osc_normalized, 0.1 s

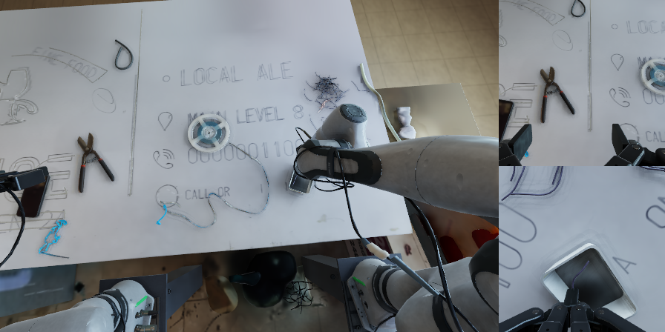R 406 -227 63, -10 15 -98, -85 -53 1, 3. L 354 479 405, 52 1 -86, 1 -100 0, 89. Camera 169 -7 930, 29 -2 -96, -8 -100 0

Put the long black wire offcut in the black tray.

[0.003, -0.004, -0.012, 0.000, 0.000, 0.000, 1.00, 0.000, 0.000, 0.000, 0.000, 0.000, 0.000, -1.00]
